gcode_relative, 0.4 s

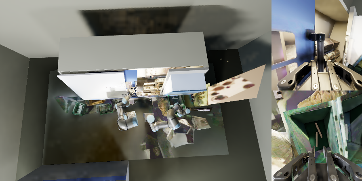R 134 -802 196, 1 0 -100, 99 -11 1, 34. L 487 22 553, 76 -59 -27, -55 -80 22, 28. Camera 162 34 2226, 16 0 -99, 2 -100 0

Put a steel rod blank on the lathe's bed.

T1 G91 G1 X-2.3 Y-0.3 Z-68.6 A-0.1 B0.4 C-0.1 S33.9
T2 G91 G1 X0.0 Y0.0 Z0.0 A0.0 B0.0 C0.0 S27.3
